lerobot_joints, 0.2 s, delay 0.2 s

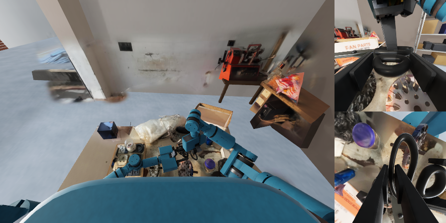R joints 141 -98 33 81 47 -123 44, 381 -171 190, -15 -12 -98, -43 90 -5, 9. L joints -88 -94 139 -87 -84 27 89, 367 -108 184, 23 -97 -3, -97 -23 0, 55. Torso joints 357. Base. Camera 60 1 861, 72 0 -70, -1 -100 0
{"right_j1.pos": 140.6, "right_j2.pos": -98.2, "right_j3.pos": 33.0, "right_j4.pos": 81.3, "right_j5.pos": 47.0, "right_j6.pos": -123.2, "right_j7.pos": 44.3, "right_grip.pos": 13, "left_j1.pos": -88.3, "left_j2.pos": -94.2, "left_j3.pos": 139.0, "left_j4.pos": -87.0, "left_j5.pos": -83.5, "left_j6.pos": 27.4, "left_j7.pos": 88.6, "left_grip.pos": 76, "t1.pos": 356.9, "forward.pos": 0.0, "left.pos": 0.0, "turn_left.pos": 0.0}

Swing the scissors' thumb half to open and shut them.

{"right_j1.pos": 140.6, "right_j2.pos": -98.2, "right_j3.pos": 32.8, "right_j4.pos": 81.3, "right_j5.pos": 47.8, "right_j6.pos": -122.7, "right_j7.pos": 48.0, "right_grip.pos": 0, "left_j1.pos": -88.3, "left_j2.pos": -94.2, "left_j3.pos": 139.0, "left_j4.pos": -87.0, "left_j5.pos": -83.5, "left_j6.pos": 27.5, "left_j7.pos": 88.5, "left_grip.pos": 69, "t1.pos": 356.9, "forward.pos": 0.0, "left.pos": 0.1, "turn_left.pos": 0.0}
